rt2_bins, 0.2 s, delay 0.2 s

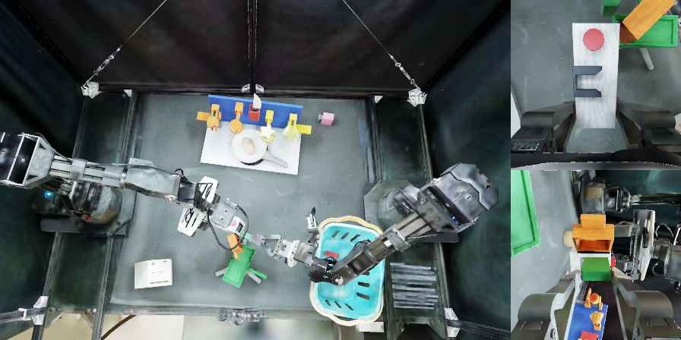R -115 -27 194, 39 89 -24, 9 22 97, 31. L -51 98 160, -14 -31 -94, -92 38 1, 40. Camera -192 -20 1043, 30 0 -95, 3 -100 1

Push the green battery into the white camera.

0 128 128 128 128 128 128 255 128 128 128 128 128 128 255
